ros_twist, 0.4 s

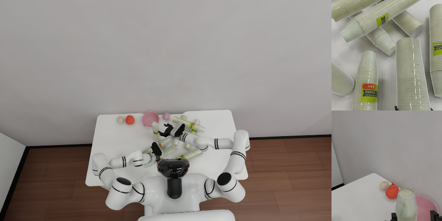R 424 44 277, 56 68 -47, 77 -64 0, 59. L 296 77 83, 31 -36 -88, -88 -47 -12, 47. Camera -124 31 1406, 52 -1 -85, -5 -100 -2

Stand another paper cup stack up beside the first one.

right_twist: {linear: {x: 0.000, y: 0.001, z: 0.015}, angular: {x: 0.00, y: 0.00, z: 0.00}}
right_gripper: {position: 0.060}
left_twist: {linear: {x: 0.000, y: -0.001, z: 0.030}, angular: {x: 0.00, y: 0.00, z: 0.00}}
left_gripper: {position: 0.040}
